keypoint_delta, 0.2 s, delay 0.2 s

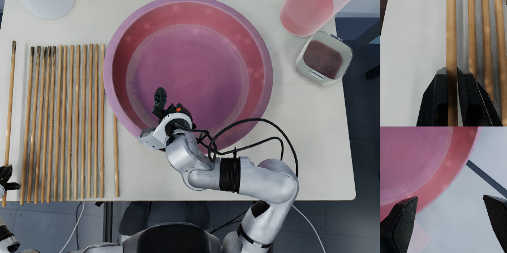R -5 585 189, -15 62 77, -65 -65 39, 66. L -473 815 47, -10 75 66, 100 6 8, 9. Camera 859, 7 97 21, 100 -7 0

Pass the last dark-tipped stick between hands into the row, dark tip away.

R500500500503503498497497502 L507527501490502496508502499
